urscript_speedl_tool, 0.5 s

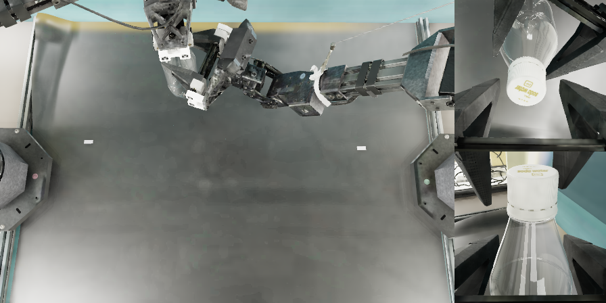R -102 672 376, -93 1 38, 38 -1 93, 50. L -95 616 372, -3 100 -1, 14 -1 -99, 47. Camera 823, -1 96 27, 100 1 0

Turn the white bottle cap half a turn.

speedl(in_tool([-0.001, 0.001, 0.000, 0.00, -0.01, 0.01]), a=5) # right
rq_move(218) # right
speedl(in_tool([0.000, 0.000, 0.002, 0.00, 0.00, 0.00]), a=5) # left
rq_move(133) # left
